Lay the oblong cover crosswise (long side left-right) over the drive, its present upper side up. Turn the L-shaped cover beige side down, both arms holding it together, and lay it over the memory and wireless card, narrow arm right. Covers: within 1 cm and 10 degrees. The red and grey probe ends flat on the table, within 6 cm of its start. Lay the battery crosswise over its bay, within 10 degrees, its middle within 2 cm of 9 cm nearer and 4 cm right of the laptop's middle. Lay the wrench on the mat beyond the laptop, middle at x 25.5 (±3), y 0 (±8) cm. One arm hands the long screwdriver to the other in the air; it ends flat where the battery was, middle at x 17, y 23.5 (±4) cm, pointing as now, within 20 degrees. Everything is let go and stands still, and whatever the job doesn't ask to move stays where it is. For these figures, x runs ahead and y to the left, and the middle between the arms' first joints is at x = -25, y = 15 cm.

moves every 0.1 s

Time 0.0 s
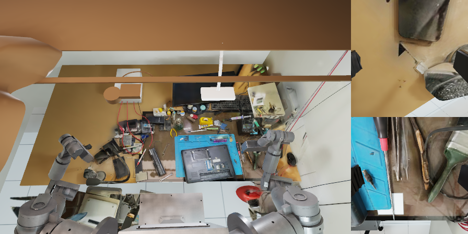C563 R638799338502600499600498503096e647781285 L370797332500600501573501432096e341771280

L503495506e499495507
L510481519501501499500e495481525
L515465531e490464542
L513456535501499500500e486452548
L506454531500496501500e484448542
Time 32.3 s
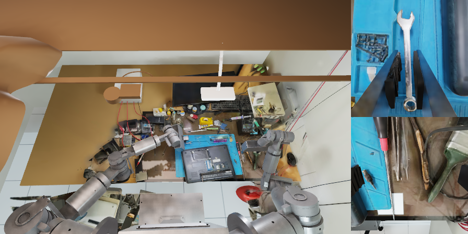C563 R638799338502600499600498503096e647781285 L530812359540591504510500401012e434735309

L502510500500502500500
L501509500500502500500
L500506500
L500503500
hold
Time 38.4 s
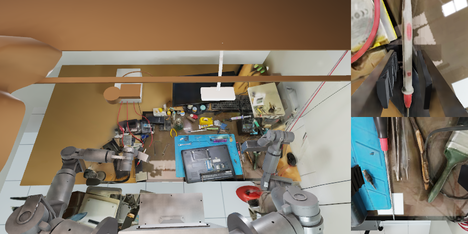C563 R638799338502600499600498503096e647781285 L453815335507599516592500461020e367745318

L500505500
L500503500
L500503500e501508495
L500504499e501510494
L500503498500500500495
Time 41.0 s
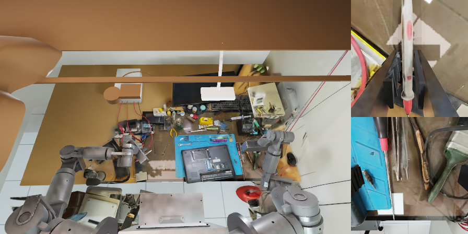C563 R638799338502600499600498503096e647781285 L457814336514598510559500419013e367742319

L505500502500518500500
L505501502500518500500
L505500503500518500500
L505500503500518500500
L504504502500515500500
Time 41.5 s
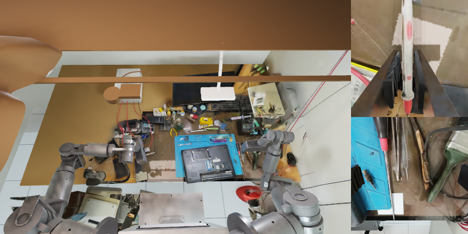C563 R638799338502600499600498503096e647781285 L460815337517598505527500404013e368739321

L504507501500513501500
L503506501500510501500
L501505501500504500500e501505497
L500505500e499507496
L500503499
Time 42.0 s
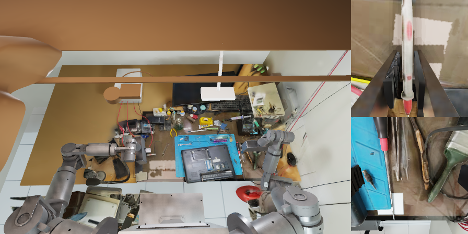C563 R638799338502600499600498503096e647781285 L461817338517599503516500401013e369739321

hold
L500500500500500500514
L500500500500500500507
hold
hold
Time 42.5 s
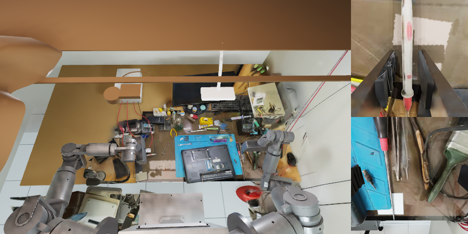C563 R638799338502600499600498503096e647781285 L461817338517599503516500401021e369739321

hold
hold
hold
L500494500500500500540
L500488500500500500540
L501486501500500500516
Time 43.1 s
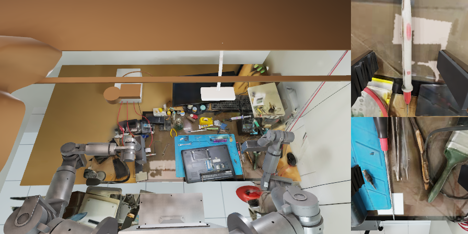C563 R638799338502600499600498503096e647781285 L461814338517599502516500401061e369738322

L500486501
L500488500
L501494500
hold
hold
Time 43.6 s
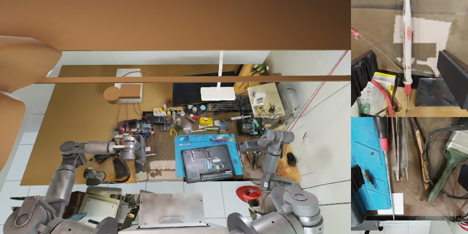C563 R638799338502600499600498503096e647781285 L461811338517599503516500401062e369736323

hold
L504500491499500501500e505497502
L514502467497501504500e522488508
L517504443496501510500e542477513
L508505433497501515500e554469514
L493506439499501517500e553466510
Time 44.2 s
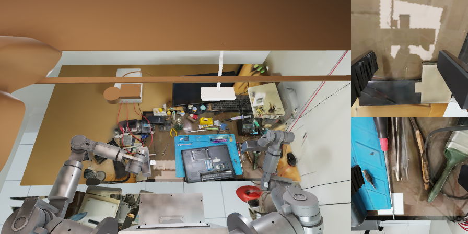C563 R638799338502600499600498503096e647781285 L467812316503600496516496401062e385728328

L483505456501499516500e545469506
L485502476502499511500e529479502
L494500493501500504500e510492501
hold
hold
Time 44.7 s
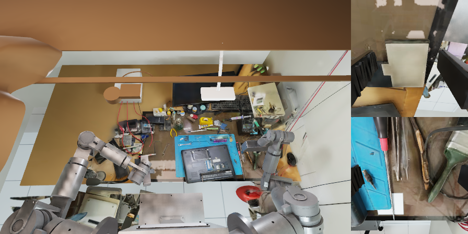C563 R638799338502600499600498503096e647781285 L462814303486599497518500402062e398719329

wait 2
L500502500
L500504500
L500504500
L500504500
L500503500e498510498
L500502500e497511497
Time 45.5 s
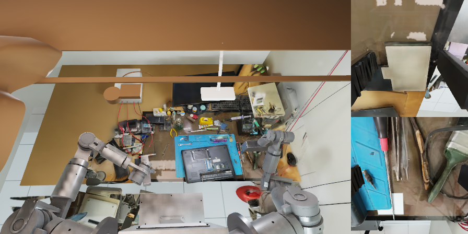C563 R638799338502600499600498503096e647781285 L461815303486599497518500402062e398721329

L501503499
L501503500
L500502500500501500500
L500502500
L500503500e498509497
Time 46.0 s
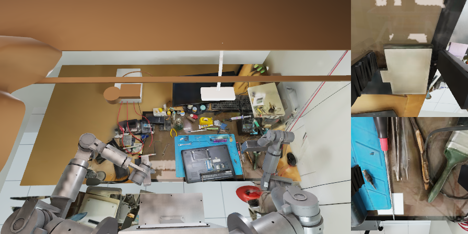C563 R638799338502600499600498503096e647781285 L462817303486599498517500401062e398723328

L500503499e497511497
L501503498
L500502500
L500502500
L500502500
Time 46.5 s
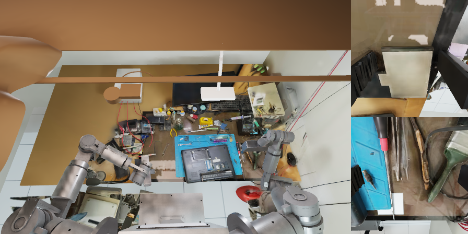C563 R638799338502600499600498503096e647781285 L462818303486599497517500401062e397726327

hold
Le499506498
Le499506498
hold
hold
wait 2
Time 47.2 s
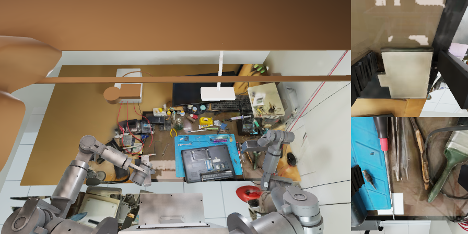C563 R638799338502600499600498503096e647781285 L462818303486599497517500401062e397727327

L500501500
L500502500
L500501500500500500495
L500500500500500500495
L500500500500500500493
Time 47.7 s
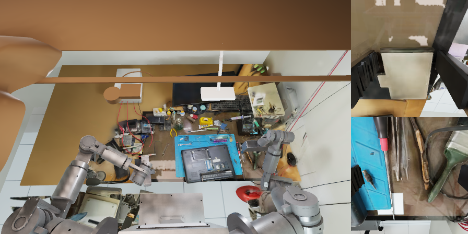C563 R638799338502600499600498503096e647781285 L462819303486599497517500401059e397727327

L500500500500500500493
L500500500500500500493
L500500500500500500493
L500500500500500500493
L500500500500500500495
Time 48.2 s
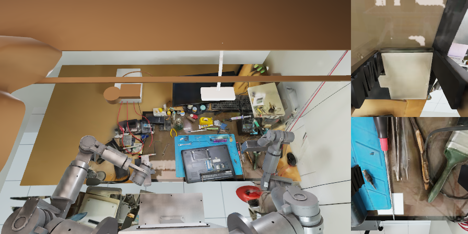C563 R638799338502600499600498503096e647781285 L462819303486599497517500401051e397727327

L500500500500500500495
L500497500500500500507
L500494500
L501492500
L501492500e498504499
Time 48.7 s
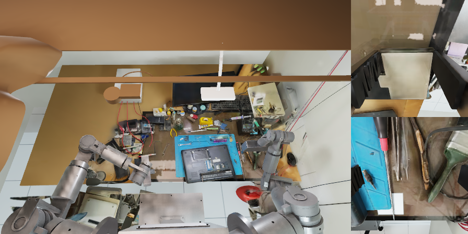C563 R638799338502600499600498503096e647781285 L462816303486599497517500401051e397726327

L500492500e497506498
L500493499
L500496500
hold
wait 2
L506499502500503500500
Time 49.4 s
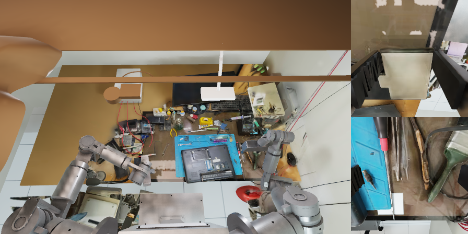C563 R638799338502600499600498503096e647781285 L462814303486599497517500401051e396727327

L512498504500506500500
L513497504500506500500
L512497504500506500500
L513497504501506500500
L512498504501506500500
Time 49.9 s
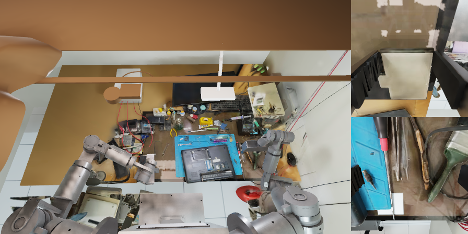C563 R638799338502600499600498503096e647781285 L469812306486599500504500400051e403725327

L512499504500506500500e509503497
L512500504500506500500e509503496
L513501503499507500500
L513500504500507500500
L513500504500506500500
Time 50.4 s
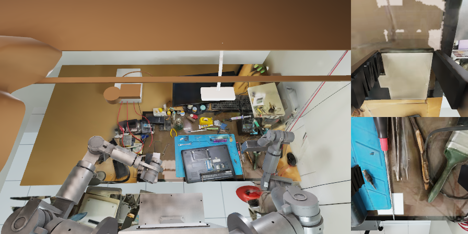C563 R638799338502600499600498503096e647781285 L476812308486599501492500400051e409725325

L511500503500505500500
L511500503500505500500
L513500504500507500500
L513500504500507500500
L513500504500506500500
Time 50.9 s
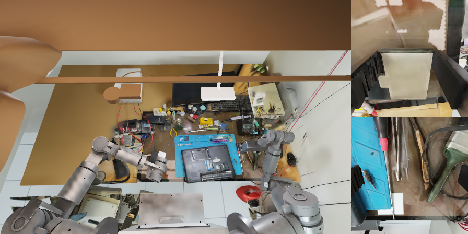C563 R638799338502600499600498503096e647781285 L483812310486599502480500402051e415723324

L513500504500506500500
L511501503500506500500
L509505503500505498500
L507508502499503496500
L505509502498503496500
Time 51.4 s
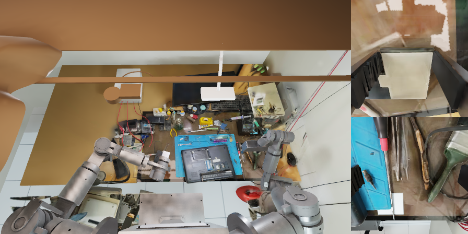C563 R638799338502600499600498503096e647781285 L488814312490599503472500404051e418723323

L505508502499503496500
L505507502499502497500
L504506501499502498500
L501503500499501496500
L499501500498501495500
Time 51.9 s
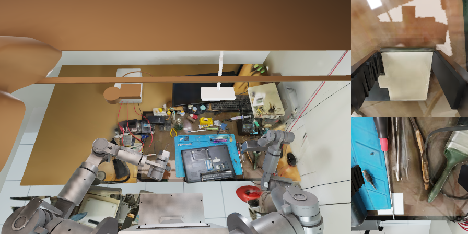C563 R638799338502600499600498503096e647781285 L490817313497600501468500405051e414726323

L499501501498500495500
L500501500498500494500
L499501500498500494500
L499501500498500494500
L499501500497500494500
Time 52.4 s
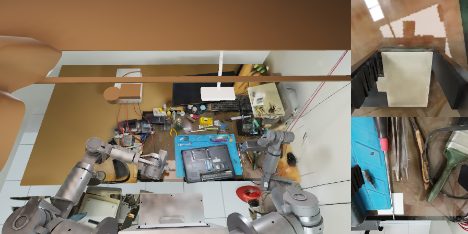C563 R638799338502600499600498503096e647781285 L490818313509600498468501405051e405729325

L499501500497500495500
L499501500498500495500
L500501500498500494500
L499500500497500491500
L499500500496500489500
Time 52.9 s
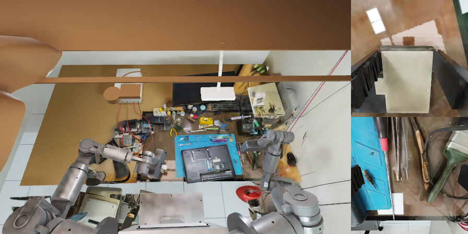C563 R638799338502600499600498503096e647781285 L490818313524597492468500405051e392734324

L499500501495500487500
L499500500495500486500
L498500500494500485500
L498500500494500484500
L497495501497499492500
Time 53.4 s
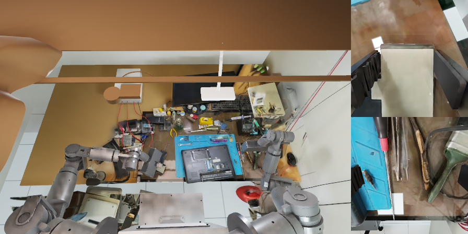C563 R638799338502600499600498503096e647781285 L491817313549585484468501405052e373742321

L497490500
L501486500
L501486500
L500492501
hold
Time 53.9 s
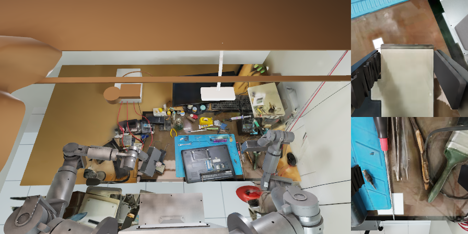C563 R638799338502600499600498503096e647781285 L490811313550585483469500405052e372739321

hold
hold
L501499501499499500500e500499500
L503496507498496500500e501498501
L506491514496491500500e503495503
L508487520494487501500e504492504
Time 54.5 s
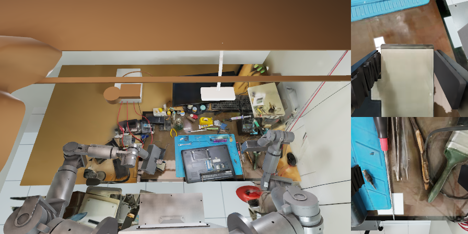C563 R638799338502600499600498503096e647781285 L492808317551584484479495402051e372738322

L510482526492484501500e506491505
L513477530490481500500e507489506
L515473534489478500500e508487507
L516467536487475499500e508485507
L516463538485474498500e508483507
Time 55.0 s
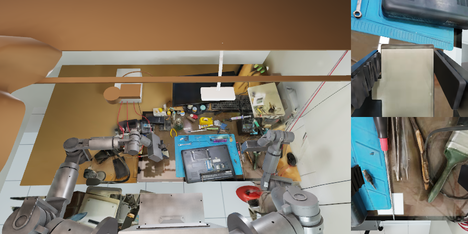C563 R638799338502600499600498503096e647781285 L499794336558581489520472406051e376731326

L517459538483474498500e510482508
L518454537482473497500e511481507
L517451536481473496500e509480507
L516449534480474496500e510480506
L516446532479475495500e510480506
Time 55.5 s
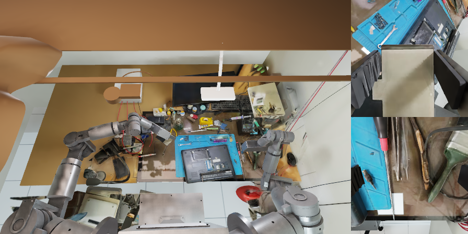C563 R638799338502600499600498503096e647781285 L507770354567573492556443440051e381721330

L515445529478476494500e509480505
L514445526478478493500e508481505
L513447523479481493500e507481504
L510449520480483494500e507482503
L509452517481485494500e506484503
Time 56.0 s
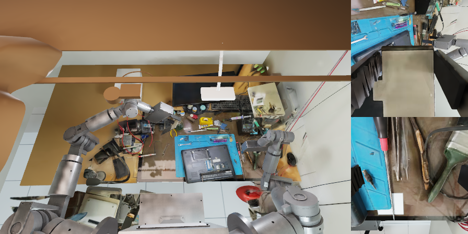C563 R638799338502600499600498503096e647781285 L514738369580559494559420500051e386710332

L508457514483487494500e505486502
L506463511485489495500e504488501
L504471508488492496500e503490501
L503479505491495497500e502493501
L502488503495497498500e502496500
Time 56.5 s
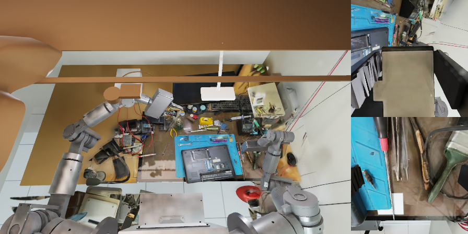C563 R638799338502600499600498503096e647781285 L516722374586551495550418528051e388705333

L501496501e500499500
hold
hold
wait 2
R496501502501498501500e498501500
R485504507502494504500e493502498
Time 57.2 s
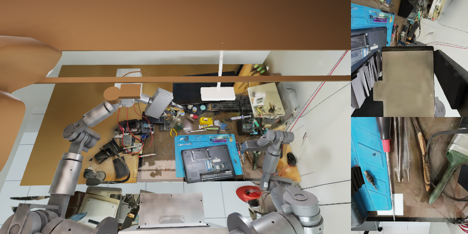C563 R636799339500600501600500506096e646781285 L516722374586550495550418529051e388705333

R469507513504488507500e486504497
R453509518507483511500e480506495
R437508521510480515500e474507492
R422504521512478518500e469507491
R409498519514476521500e465507489
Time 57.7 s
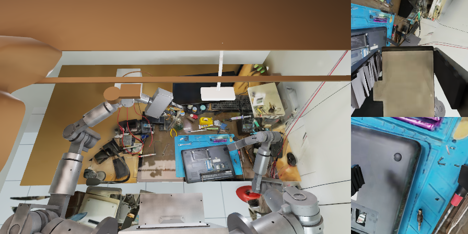C563 R607802349474596512590519539096e635784282 L516722374586550495550418529051e388705333

R398488517516476525500e461506487
R392476512518479528500e458505485
R391463507519482530500e457503482
R396450504518486532500e457501482
R406440501517490532500e457498481
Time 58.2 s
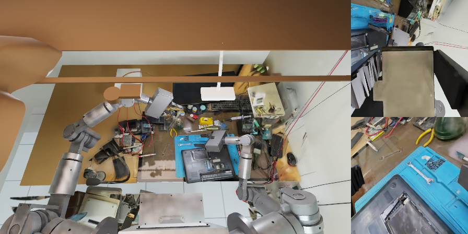C563 R544781354418553522546538580096e611786271 L516722374586550495550418529051e388705333

R419433500516494532500e458497479
R434431500513498532500e460495478
R449433502510502530500e463493478
R463439504507505527500e467492479
R475447505505506524500e471492482
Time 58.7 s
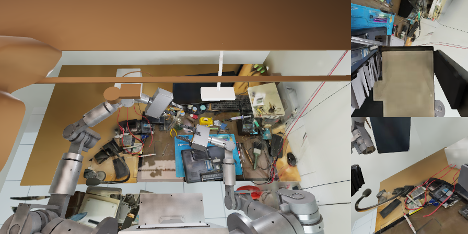C563 R514745356405494530526541588096e591783260 L516722374586550495550418529051e388705333

R484458506502506520500e475492485
R490468506500505515500e480492488
R494479505500504510500e486494492
R497488503500502506500e492497495
R499496500e497499498
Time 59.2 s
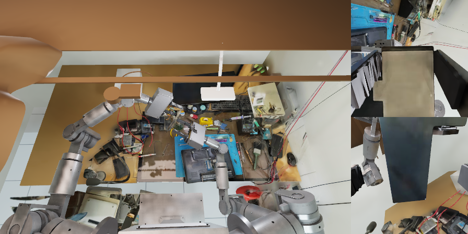C563 R510732358411474537522546586096e583780255 L516722374586550495550418529051e388705333

hold
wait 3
R498499501500501500495
R495498502500501500495
R495498501500500500493
R496498501500500500493e511506504
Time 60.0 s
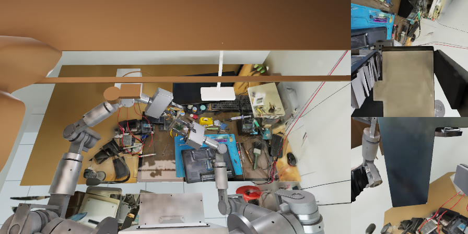C563 R509731359411474538523546586087e582779255 L516722374586550495550418529051e388705333

R496498502500501500493e514507505
R496500501501500500493
R496499500500500500493
R497498501500501500493
R497498501500500500493e508504504
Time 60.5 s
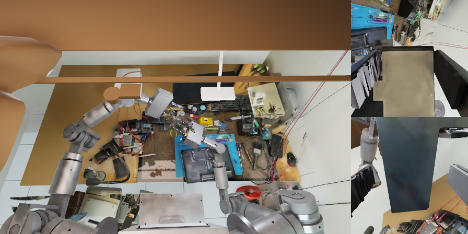C563 R507730360412474539524545586074e585781256 L516722374586550495550418529051e388705333

R497499500500500500493e511505505
R498500500500500500493
R498500501500500500493
R498499501
R498499500
